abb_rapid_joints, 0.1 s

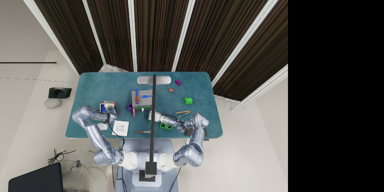R joints 61 -90 -3 -76 -92 44 -33, 380 -57 24, 0 1 -100, 24 97 1, 87, tips -28 77 126, -38 150 135, -34 78 77, -48 82 64, -65 81 58. L joints -73 -56 -8 -115 -30 59 66, 395 305 129, -26 -5 -97, 95 18 -26, 104, tips -3 66 139, 8 162 145, 13 81 72, 32 79 72, 49 80 66. Camera -114 24 1347, 48 1 -88, 2 -100 0
T_ROB_R: MoveAbsJ [60.7,-90.3,-2.8,-75.9,-92.3,44.5,-33.4], vmax, fine, tool0;
T_ROB_R: g_MoveTo 86.5;
T_ROB_R: Set_thumb [-27.8,76.8,126.4];
T_ROB_R: Set_index [-38.0,149.8,134.6];
T_ROB_R: Set_middle [-34.2,77.5,77.0];
T_ROB_R: Set_ring [-47.6,81.7,64.5];
T_ROB_R: Set_little [-65.3,80.5,58.1];
T_ROB_L: MoveAbsJ [-73.0,-55.6,-7.8,-114.9,-30.1,58.5,65.9], vmax, fine, tool0;
T_ROB_L: g_MoveTo 104.0;
T_ROB_L: Set_thumb [-3.2,66.4,139.3];
T_ROB_L: Set_index [7.6,162.2,144.7];
T_ROB_L: Set_middle [13.1,81.5,71.5];
T_ROB_L: Set_ring [32.4,78.5,72.3];
T_ROB_L: Set_little [49.3,80.5,65.8];

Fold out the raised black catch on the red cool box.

T_ROB_R: MoveAbsJ [60.7,-90.3,-2.8,-75.9,-92.3,44.4,-33.5], vmax, fine, tool0;
T_ROB_R: g_MoveTo 93.3;
T_ROB_R: Set_thumb [-27.8,76.9,126.4];
T_ROB_R: Set_index [-38.1,149.7,134.6];
T_ROB_L: MoveAbsJ [-72.5,-56.9,-7.6,-114.3,-29.0,59.1,65.2], vmax, fine, tool0;
